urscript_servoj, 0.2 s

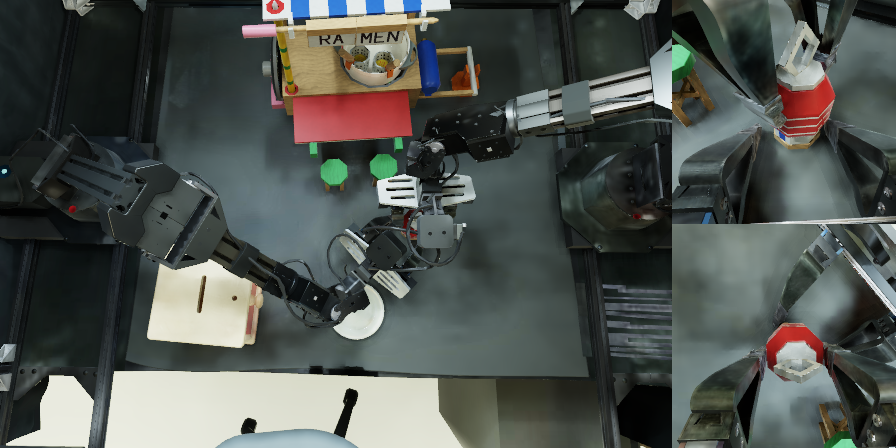R joints -3 13 23 24 57 -109, -56 -105 53, -34 -2 -94, -6 100 0, 47. L joints -26 50 -3 88 64 -133, -64 -95 13, 68 -65 -34, -69 -72 1, 55. Camera -239 26 818, 22 1 -97, 2 -100 -1
servoj([-0.0483, 0.2345, 0.4086, 0.4168, 0.9899, -1.9027]) # right
rq_move(52) # right
servoj([-0.4597, 0.8720, -0.0585, 1.5305, 1.1201, -2.3263]) # left
rq_move(19) # left

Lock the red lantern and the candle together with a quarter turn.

servoj([-0.0505, 0.2413, 0.4052, 0.4081, 0.9961, -1.9091]) # right
rq_move(97) # right
servoj([-0.4996, 0.8430, -0.0248, 1.5115, 1.1347, -2.3282]) # left
rq_move(13) # left
